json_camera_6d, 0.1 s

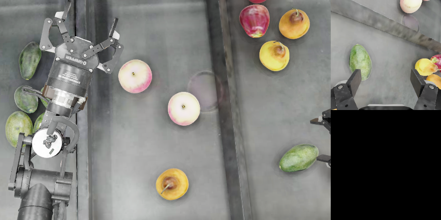R 335 65 1152, -49 -8 87, -22 -95 -21, 82. L -134 -189 972, 32 -95 3, -93 -32 -18, 87. Camera 1274, 0 -28 -96
{"right": {"position": [0.335, 0.065, 1.152], "rotation": [-0.846, 0.297, -0.444, -0.222, -0.951, -0.213], "gripper": 0.082}, "left": {"position": [-0.134, -0.189, 0.972], "rotation": [-0.183, -0.030, 0.983, -0.930, -0.319, -0.183], "gripper": 0.087}}

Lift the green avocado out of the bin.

{"right": {"position": [0.342, 0.079, 1.160], "rotation": [-0.844, 0.340, -0.415, -0.292, -0.940, -0.176], "gripper": 0.082}, "left": {"position": [-0.134, -0.189, 0.972], "rotation": [-0.183, -0.030, 0.983, -0.930, -0.319, -0.183], "gripper": 0.087}}
